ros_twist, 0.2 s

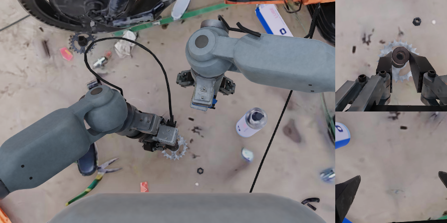R 382 -91 154, 1 -5 -100, 20 98 -5, 101. L 246 -9 103, -13 -51 -85, -97 25 0, 21. Camera 109 8 1189, 20 0 -98, 0 -100 0

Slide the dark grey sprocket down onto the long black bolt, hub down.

right_twist: {linear: {x: 0.000, y: 0.000, z: 0.000}, angular: {x: 0.00, y: 0.00, z: 0.00}}
right_gripper: {position: 0.101}
left_twist: {linear: {x: 0.005, y: 0.002, z: 0.004}, angular: {x: 0.00, y: 0.00, z: 0.00}}
left_gripper: {position: 0.000}
